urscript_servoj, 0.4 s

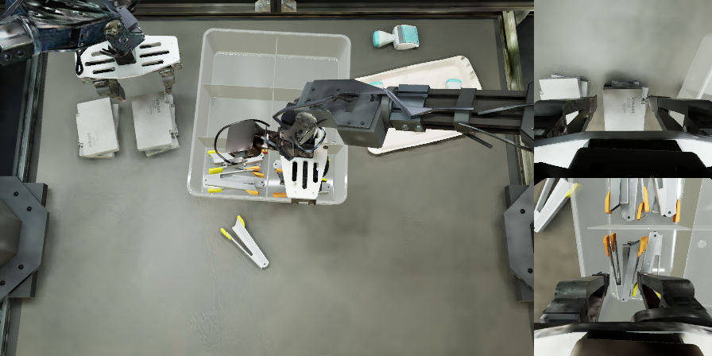R joints -17 25 5 9 63 -17, 92 -47 43, -17 2 -99, 98 -6 -17, 32. L joints 42 6 26 2 58 -58, 238 216 66, 2 0 -100, 20 -98 1, 64. Camera -120 -1 850, 26 2 -97, 1 -100 -1
servoj([-0.2996, 0.4283, 0.0802, 0.1504, 1.1019, -0.2895]) # right
rq_move(131) # right
servoj([0.7339, 0.0967, 0.4507, 0.0367, 1.0092, -1.0066]) # left
rq_move(4) # left

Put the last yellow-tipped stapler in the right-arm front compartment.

servoj([-0.2968, 0.4371, 0.0857, 0.1430, 1.0995, -0.2842]) # right
rq_move(124) # right
rq_move(0) # left
